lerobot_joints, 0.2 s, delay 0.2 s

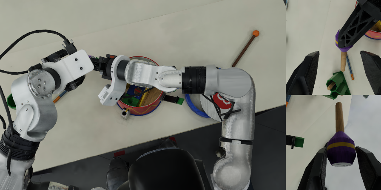R joints -104 -40 86 -5 -4 13 23, 354 99 212, 51 71 -48, 1 55 83, 36. L joints -108 78 -68 -5 -41 47 -61, 338 129 261, 45 -39 -80, -89 -24 -39, 55. Camera 86 30 932, 21 -5 -98, -24 -97 0
{"right_j1.pos": -104.3, "right_j2.pos": -40.4, "right_j3.pos": 85.7, "right_j4.pos": -5.2, "right_j5.pos": -4.2, "right_j6.pos": 12.5, "right_j7.pos": 23.3, "right_grip.pos": 44, "left_j1.pos": -108.3, "left_j2.pos": 78.3, "left_j3.pos": -67.6, "left_j4.pos": -4.8, "left_j5.pos": -40.7, "left_j6.pos": 47.4, "left_j7.pos": -60.8, "left_grip.pos": 67}

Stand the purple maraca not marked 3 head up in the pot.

{"right_j1.pos": -105.1, "right_j2.pos": -40.2, "right_j3.pos": 85.1, "right_j4.pos": -4.8, "right_j5.pos": -4.1, "right_j6.pos": 12.9, "right_j7.pos": 23.4, "right_grip.pos": 0, "left_j1.pos": -108.3, "left_j2.pos": 78.3, "left_j3.pos": -67.6, "left_j4.pos": -4.8, "left_j5.pos": -40.7, "left_j6.pos": 47.4, "left_j7.pos": -60.8, "left_grip.pos": 69}
